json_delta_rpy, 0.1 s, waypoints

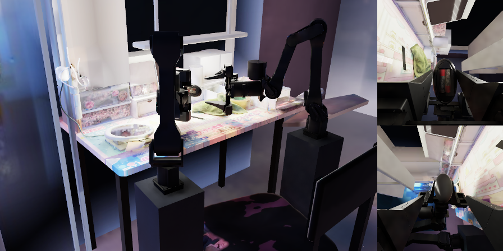R 277 -24 146, 54 84 -3, -2 -3 -100, 86. L 325 29 141, 61 -79 -4, 4 -2 100, 44. Camera -685 696 508, 77 -51 -39, -55 -83 0

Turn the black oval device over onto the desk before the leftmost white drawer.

{"right": {"position": {"x": 19.3, "y": 27.0, "z": 1.5}, "rotation": {"roll": -0.1, "pitch": -0.1, "yaw": -0.3}, "grip": 0.90}, "left": {"position": {"x": -0.1, "y": 0.4, "z": 0.4}, "rotation": {"roll": -0.4, "pitch": -0.2, "yaw": -0.1}, "grip": 0.40}}
